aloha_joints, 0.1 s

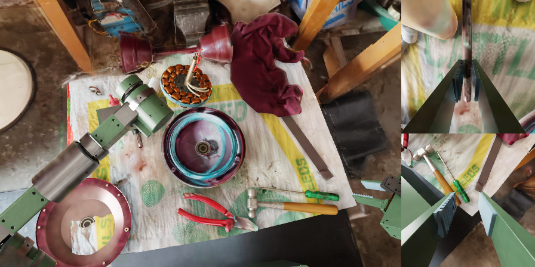R joints 113 -50 -99 -124 61 104 -7, 337 -323 129, 30 31 -90, 71 -70 0, 33. L joints -128 -92 143 -73 -19 99 -60, 576 187 20, 12 12 -99, 18 -98 -10, 12. Camera 287 72 743, 34 -7 -94, -11 -99 4
[-2.234, -1.603, 2.503, -1.271, -0.335, 1.726, -1.048, 0.14, 1.975, -0.876, -1.736, -2.165, 1.057, 1.820, -0.117, 0.39]

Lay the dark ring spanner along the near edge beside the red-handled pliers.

[-2.242, -1.611, 2.502, -1.288, -0.339, 1.748, -1.054, 0.00, 1.974, -0.871, -1.736, -2.161, 1.059, 1.818, -0.124, 0.39]
